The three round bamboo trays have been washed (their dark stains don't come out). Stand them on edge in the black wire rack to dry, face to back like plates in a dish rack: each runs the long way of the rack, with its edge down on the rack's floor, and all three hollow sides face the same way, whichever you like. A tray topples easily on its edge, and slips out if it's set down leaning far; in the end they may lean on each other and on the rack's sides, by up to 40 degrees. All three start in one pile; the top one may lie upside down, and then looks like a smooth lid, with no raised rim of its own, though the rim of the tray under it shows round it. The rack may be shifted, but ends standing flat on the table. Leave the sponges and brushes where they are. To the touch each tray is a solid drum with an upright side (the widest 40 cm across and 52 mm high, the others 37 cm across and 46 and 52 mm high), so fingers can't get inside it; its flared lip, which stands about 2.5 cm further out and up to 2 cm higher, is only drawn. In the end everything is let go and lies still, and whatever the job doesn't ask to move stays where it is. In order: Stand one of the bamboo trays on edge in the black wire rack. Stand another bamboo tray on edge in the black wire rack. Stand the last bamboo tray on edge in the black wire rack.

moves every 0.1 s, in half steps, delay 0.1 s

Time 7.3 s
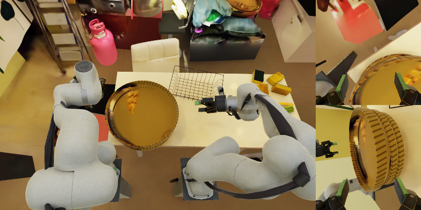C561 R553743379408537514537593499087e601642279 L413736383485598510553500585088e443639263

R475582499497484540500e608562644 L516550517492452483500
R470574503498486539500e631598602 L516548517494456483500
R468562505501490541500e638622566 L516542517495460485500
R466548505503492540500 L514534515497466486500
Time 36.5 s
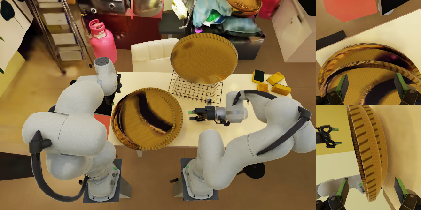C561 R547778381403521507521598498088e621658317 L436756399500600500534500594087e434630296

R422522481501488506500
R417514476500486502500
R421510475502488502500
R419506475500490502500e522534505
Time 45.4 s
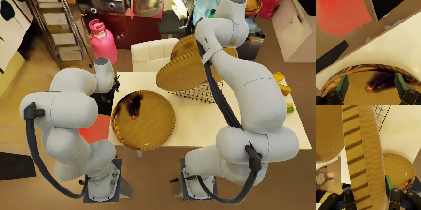C561 R557684418492599511514512402053e568630292 L428769410497600499552502586087e423632316

R559502581491552488490 L513544513501508494500
R554502576492544490490 L513542513501506494500
R542498558494532491490 L511534512501506494500
R538496551496526491490 L511530512501504496500
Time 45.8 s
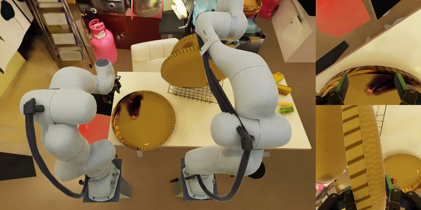C561 R562686426496600507493507401053e566629301 L429772410498600499554502584087e422632320

R535492546498522492490 L511528512501504496500
R534490542498520492490 L511528512501504496500
R533492540498518492490 L513528511
R533492538498518492490 L512528510
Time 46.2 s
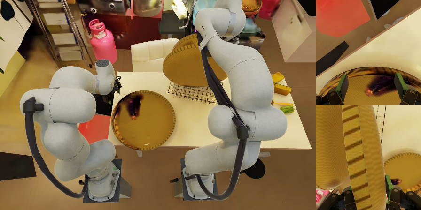C561 R564687430498600506485505401053e564629307 L429773410498600499555502584087e421633321

R533494538499518494490 L512530510
R533494538499518494490 L512528510
R533494538499516494490 L512528510
R530492532499514494490 L512526510
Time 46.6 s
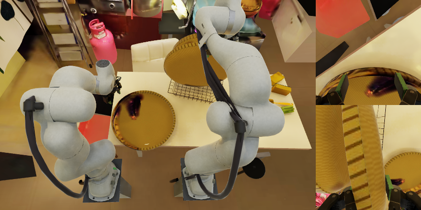C561 R565688433498600505481505402053e564630310 L429774410498600499555502583087e421633322

R526492527499512494490 L512524510
R525490521499510494490 L512524510
R525490519501510496490 L512522510
R524490517501508496490 L512522508
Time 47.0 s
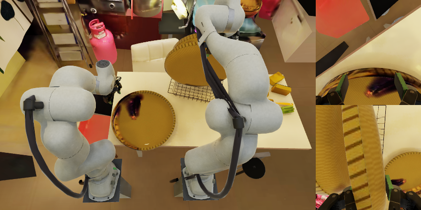C561 R566688434499600504480504402053e564630312 L430775411498600500556501583087e420634323

R524490517501508496490 L510516506
R522492516501508496490 L505508505
R517494513499506496490
R508498508 L498496500
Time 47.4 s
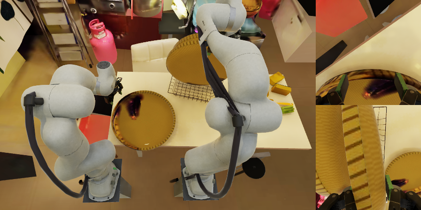C561 R568687436500600505476505403053e564630313 L431778412500600499556500583087e419635326

R503500503 L498494498
L497494497
L497494497
R499498494 L497494497
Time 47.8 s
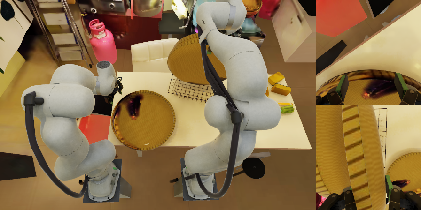C561 R569687437501600504475504403053e563631315 L431778412500600499556500583087e419635326

R499498496 L497494497
R497498497 L497494497
R497498497 L497494497
R497500497 L497494497
R497500497 L497496495
R497500497 L499498494
R497500497 L498500492
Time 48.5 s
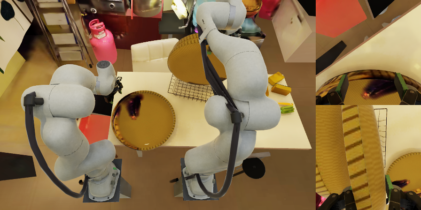C561 R569687437501600504475504403053e563631315 L431777413500600500556500583087e419634325

R499500496 L498502492
R499500496 L500502492
R499500496 L499502494
R499500496
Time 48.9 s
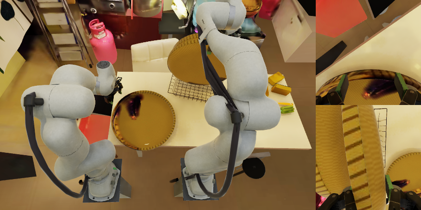C561 R569687437501600504475504403053e563631315 L431777412500600500556500583087e419634325

R499500496
R499500496
R499500496
R499500496
R499500496
R499502496
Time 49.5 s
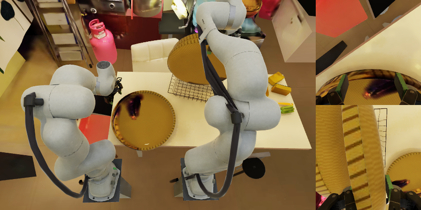C561 R569687437501600504476504403053e563631315 L431777412500600500556500583087e419634325

R499502496
hold
hold
hold
hold
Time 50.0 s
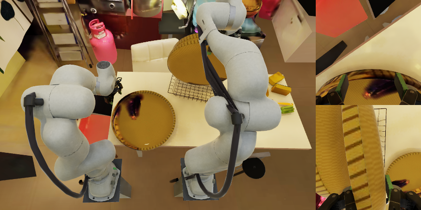C561 R569687436501600504476504403053e563631315 L431777412500600500556500583087e419634325

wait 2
R506518507 L506526499500502500500
R511536512 L510552498
R516552517498500500490 L516578497
R521562522 L525598501
R526566527496500501490 L533604499501502494500
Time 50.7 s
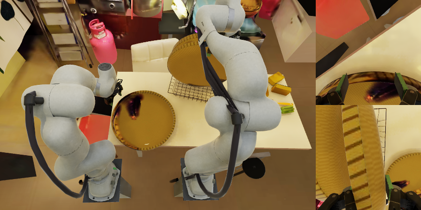C561 R569692436501600503475503403053e563631315 L430783410497600500556502583087e418636329

R527566531 L536602498501502494500
R526564535 L543578490501502494500
R522562536 L550554485
R518558535 L560530476
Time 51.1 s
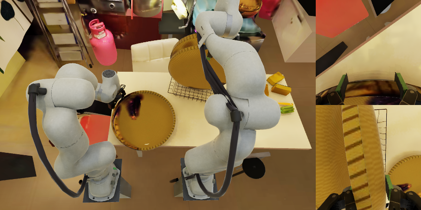C561 R571699437502600502475502403053e563631316 L434793408498600499557502582087e416640336

R516556533498496502490 L569516468
R513550532 L575510459
R513544530 L577508452
R512532528 L557504463
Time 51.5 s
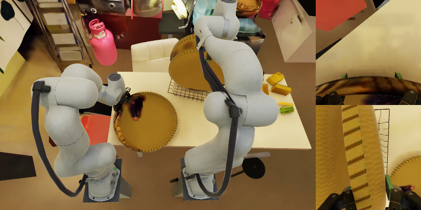C561 R572707439502600500475501403053e563632319 L445796403499600498557502582087e419640337

R512526526 L551500464
R512522524 L544498468
R511522522 L542498468
R511520522 L535500474
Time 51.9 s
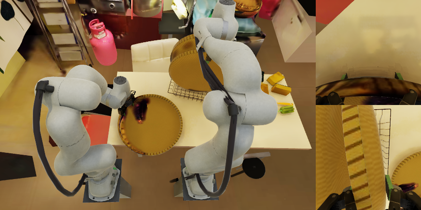C561 R572709440502600500475501403053e563632320 L450796399499600498557502582087e422640337

R511520522 L534500476
R509520523 L531500481
R509520523 L529500481
R509518523 L529500483
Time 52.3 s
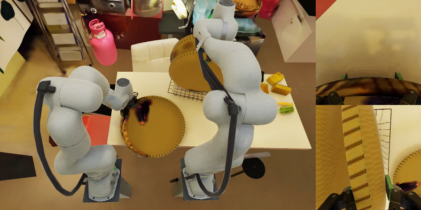C561 R572710440503600500475501403053e563632320 L454796396499600499557502582087e424639336

R509518523 L527500484
R509518523 L527498484
R509518523 L527498484
R509516523 L524498487
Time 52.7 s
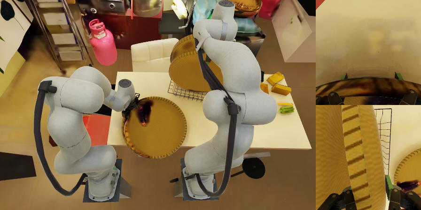C561 R572711440503600500475501403053e563632320 L457796394499600498557502582087e425639335

R509516523 L518498490
R509516523 L512500491
R509516523 L511500493
R509516523 L511500493
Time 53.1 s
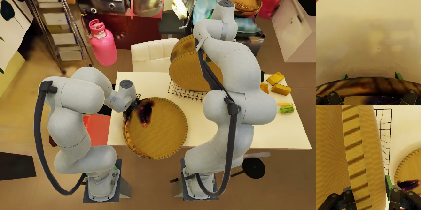C561 R572711440503600501476501403053e563632321 L458796393499600499557502582087e426639335

R505516521 L509500494
R502516520 L509500494
R498516517 L507500496
R495514513 L504498499
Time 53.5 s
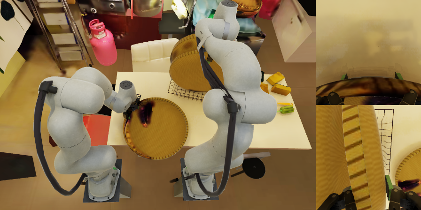C561 R574711442501600501476501403053e563632322 L459796393500600500557500582087e426639335

R494514510
R493514508
R495514507
R495514505
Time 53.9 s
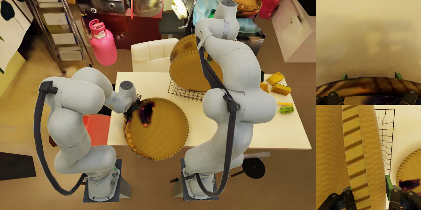C561 R574711442501600501476501403053e563633322 L460796393500600500557500582087e426638334

R495514505
R495514505498502502514 L491486506
R495514505498502502511 L482470512
R495488505498502502511 L475444516
R493464504498500502507 L469422515
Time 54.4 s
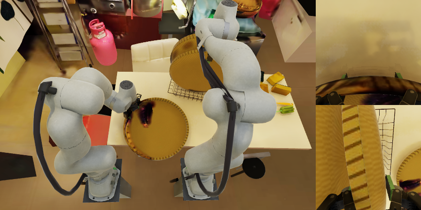C561 R574711443501600502476502403061e563633322 L459794394500600501557499582087e426638332

R492430493 L459406517
R490404482 L451398519
R484398454497500503520 L441402521
R479402433497500503520 L434408525
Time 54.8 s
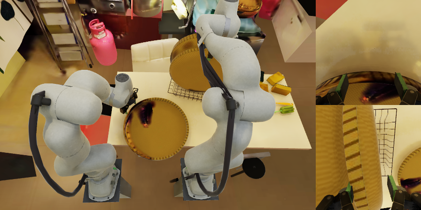C561 R574705445501600502476503403064e563633323 L454782397499600501556500583087e427633321

R473426426496488501523 L433418529
R468448429496476501510 L434426533495502495500
R470468439496478501500 L455448526495502495500
R469486445494470499500 L457450530494502493500
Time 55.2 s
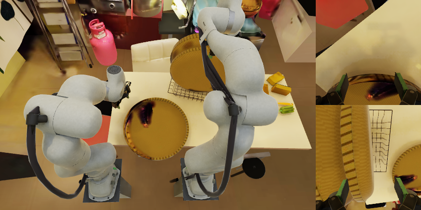C561 R572696441500600503482502402087e563632320 L443770401496600502556501583087e428630310

R467496446494462499500 L458448532496502491500
R470496449494466499500 L467456528496504491500
R468496448494462499500 L460450531496504491500
R464494447493458497500 L454444533496504491500
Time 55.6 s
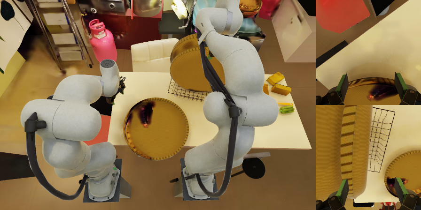C561 R569697439500600501500501400088e563632319 L435763405496600502556501583087e428630307

R468492448493466497500 L465454528496504491500
R465494446493462497500 L460448531496502491500
R463498445491458498500 L456444532496502491500
R472494447493466497500 L469456527496504491500
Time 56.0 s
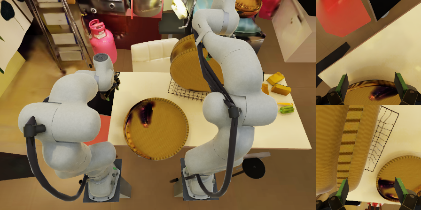C561 R565699438499600499520499402088e562632319 L428756408495600501555502583087e427630305

R470498447493462495500 L461454529496504491500
R466500448490458494500 L457452528496504491500
R461504445490450492500 L449450528496504491500
R459508446490446490500 L443450529498506490500
